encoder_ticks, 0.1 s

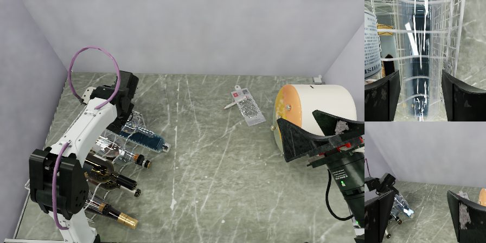R joints 22 44 73 -19 0 15, 237 -198 487, 91 37 18, 40 -88 -26, 87. L joints -14 110 94 -58 -32 -80, 424 268 136, 34 47 -82, 92 -35 18, 61. Camera -14 12 900, 50 3 -87, 4 -100 -2
2296,2550,2875,1835,2042,2222,87,1884,3301,3115,1389,1682,1134,61

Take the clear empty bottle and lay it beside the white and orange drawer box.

2290,2570,2889,1801,2011,2237,87,1877,3275,3112,1386,1680,1126,21
